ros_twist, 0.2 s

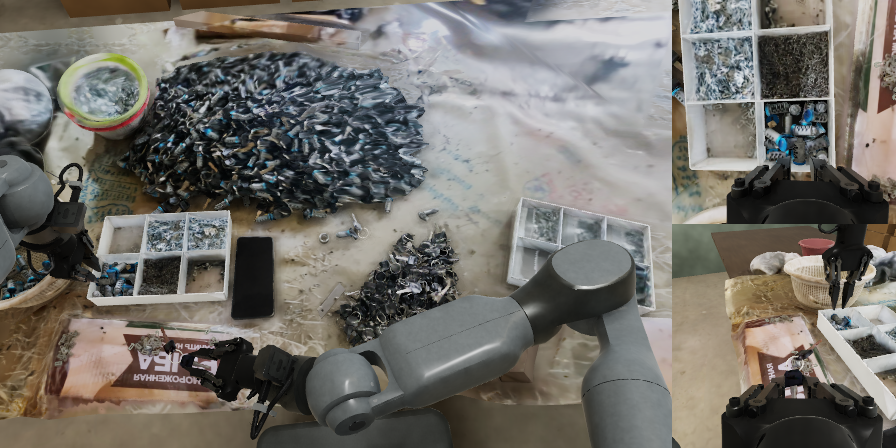R 322 279 110, 30 79 -53, 94 -35 0, 21. L 510 468 71, 0 0 -100, -100 9 0, 22. Camera 127 61 931, 46 -5 -89, -11 -99 0

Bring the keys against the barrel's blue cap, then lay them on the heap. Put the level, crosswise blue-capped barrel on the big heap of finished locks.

right_twist: {linear: {x: 0.000, y: 0.000, z: 0.000}, angular: {x: 0.00, y: 0.00, z: 0.00}}
right_gripper: {position: 0.000}
left_twist: {linear: {x: -0.001, y: 0.002, z: -0.018}, angular: {x: 0.00, y: 0.00, z: 0.00}}
left_gripper: {position: 0.021}
